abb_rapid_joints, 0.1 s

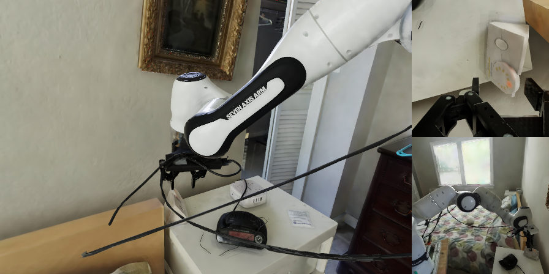R joints 10 64 -12 -70 -2 143 57, 794 -1 106, 19 -18 -96, 74 67 2, 59. Camera 431 538 492, 45 -83 -33, -88 -48 3
MoveAbsJ [10.4,63.6,-11.9,-70.0,-2.5,142.6,56.9], vmax, fine, tool0;
g_MoveTo 59.2;

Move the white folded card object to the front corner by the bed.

MoveAbsJ [11.7,67.1,-13.2,-63.3,-3.3,138.4,59.1], vmax, fine, tool0;
g_MoveTo 58.9;
